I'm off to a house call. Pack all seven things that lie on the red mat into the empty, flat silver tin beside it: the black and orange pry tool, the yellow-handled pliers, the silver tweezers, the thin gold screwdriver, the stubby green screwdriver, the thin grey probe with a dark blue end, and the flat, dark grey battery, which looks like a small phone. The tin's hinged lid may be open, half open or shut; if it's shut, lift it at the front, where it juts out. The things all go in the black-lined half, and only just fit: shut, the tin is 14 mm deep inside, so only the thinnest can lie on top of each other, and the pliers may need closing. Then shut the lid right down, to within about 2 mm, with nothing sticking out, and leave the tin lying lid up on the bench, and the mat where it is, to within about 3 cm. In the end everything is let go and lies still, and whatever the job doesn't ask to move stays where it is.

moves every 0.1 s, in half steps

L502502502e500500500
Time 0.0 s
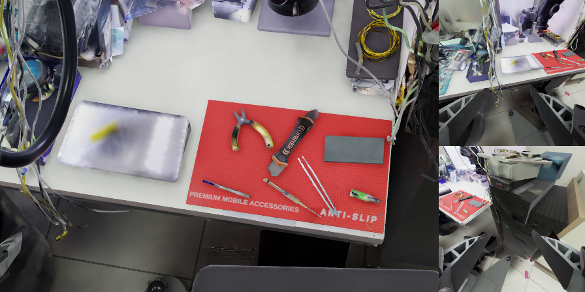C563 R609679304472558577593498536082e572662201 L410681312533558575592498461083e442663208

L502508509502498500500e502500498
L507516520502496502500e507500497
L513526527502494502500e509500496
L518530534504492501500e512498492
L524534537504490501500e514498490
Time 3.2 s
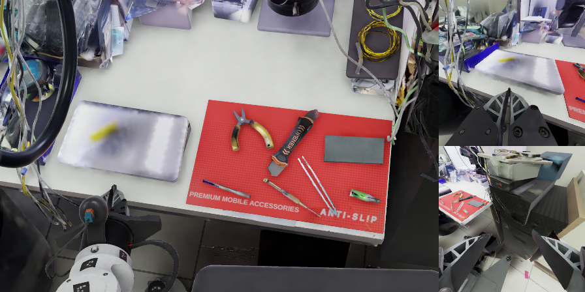C563 R609679304472558577593498536082e572662201 L440707333486551585599500517001e458660200

hold
hold
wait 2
L502510509
L503518515
L504522521
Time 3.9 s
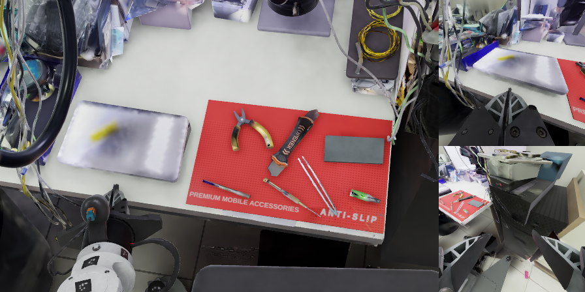C563 R609679304472558577593498536082e572662201 L440709334486551585599500517000e458661201

L506522523
L505514517
L506504521
L507502528
L509500530
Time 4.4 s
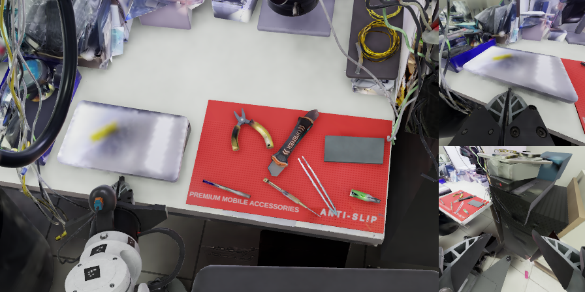C563 R609679304472558577593498536082e572662201 L441713339486551585599500517000e458664206

L507488520
L504474511
L502468509
L502466509
L501470506
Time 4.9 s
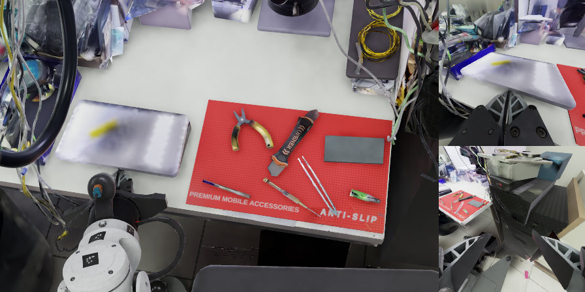C563 R609679304472558577593498536082e572662201 L441707341486552584599500517000e458665207

L502470511
L503472515
L503468519
L505468519
L505468517
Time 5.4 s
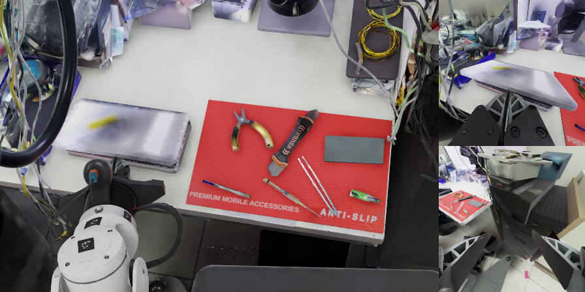C563 R609679304472558577593498536082e572662201 L442701344486552584599500517000e458666210

L505468517
L505472515
L506478521
L507480526
L509480530
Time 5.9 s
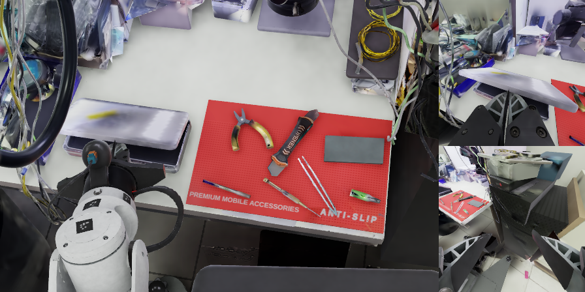C563 R609679304472558577593498536082e572662201 L442696348486552584599500517000e458668214

L509482530
L507482530
L507482530
L509482530
L506488521
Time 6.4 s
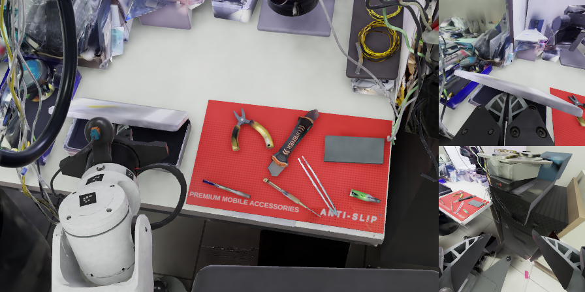C563 R609679304472558577593498536082e572662201 L444692354485551585599500517000e458671220

L508494522
L507500526
L510498532
L508498532
L510500532
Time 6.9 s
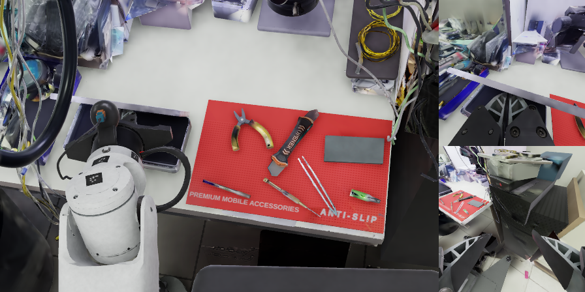C563 R609679304472558577593498536082e572662201 L445692361485551585599500517000e459673227

L510500532
L509498526
L507502526
L507506528
L509506530
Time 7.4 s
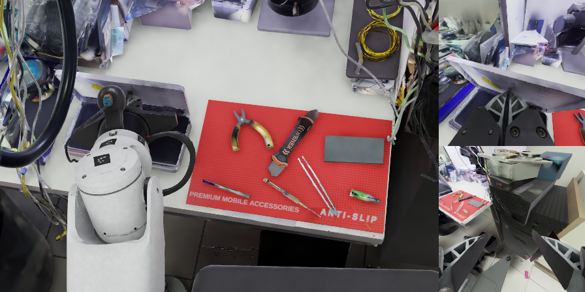C563 R609679304472558577593498536082e572662201 L446693367486551585599500517000e459674234

L509506528
L509506526
L508504524
L508502522
L507504520
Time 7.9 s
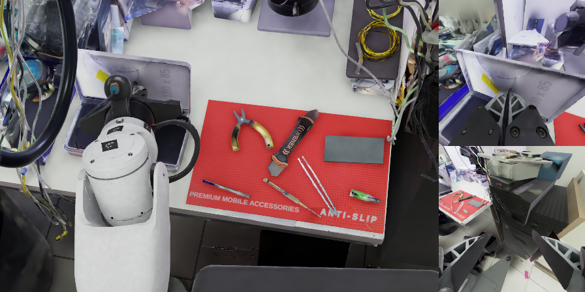C563 R609679304472558577593498536082e572662201 L447695372486551585599500517000e460674238

L507504518
L507504518
L507502516
L506502513
L506502513
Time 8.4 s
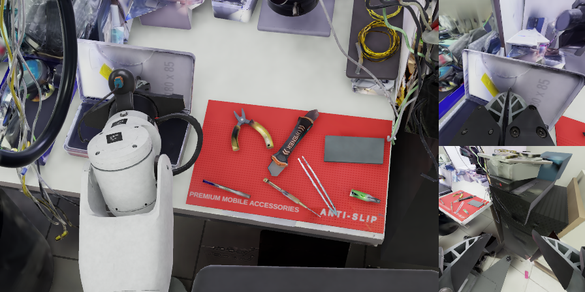C563 R609679304472558577593498536082e572662201 L448696375486551585599500517000e460674241

L506502513
L506500511
L504500509
L504502509
L504502509
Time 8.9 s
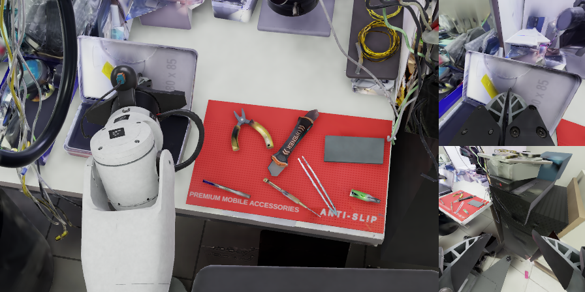C563 R609679304472558577593498536082e572662201 L448697378486551585599500517000e460674243

L506500509
L506500509
L506502509e492500511
L504502509e490500510
L502500511
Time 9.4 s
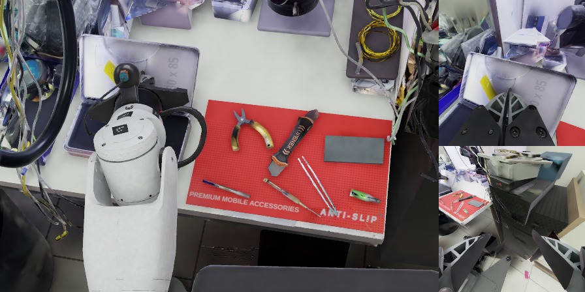C563 R609679304472558577593498536082e572662201 L449698379486551585599500517000e459674245

L502500511
L504500509
L503500507
L503498505
L502498502
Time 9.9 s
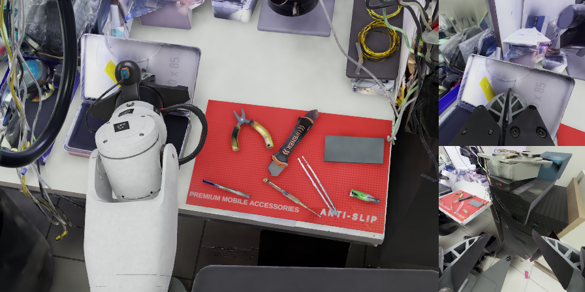C563 R609679304472558577593498536082e572662201 L449698380486551585599500517000e459674244

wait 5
L495504493498498500500e503500494
L482516466497500495500e500500469
L463528428495502493500e494498434
L441538391493502493500e488492400
L430534365491504494500e484482381
L427522348488508498500e482468368
